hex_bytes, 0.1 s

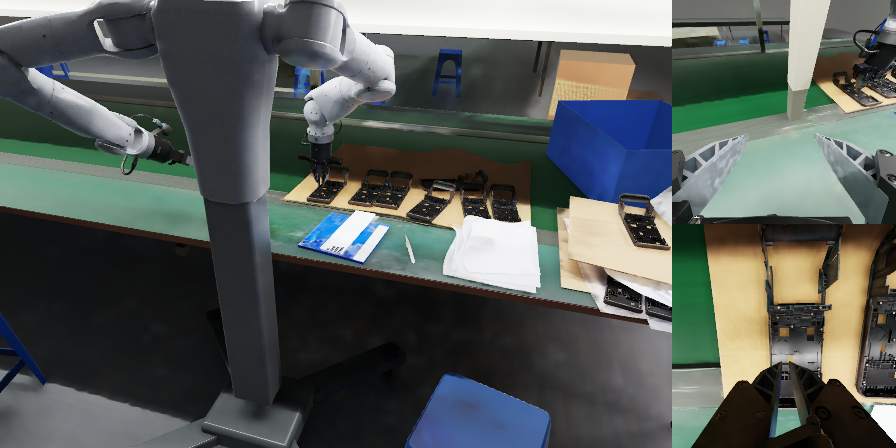R -52 684 1428, 0 100 0, 94 0 -33, 8. L -453 577 1358, 43 59 69, 85 0 -53, 83. Camera 723, 0 50 86, 100 0 0

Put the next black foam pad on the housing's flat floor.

7FF7FF821800800800EF5800800800800800800000
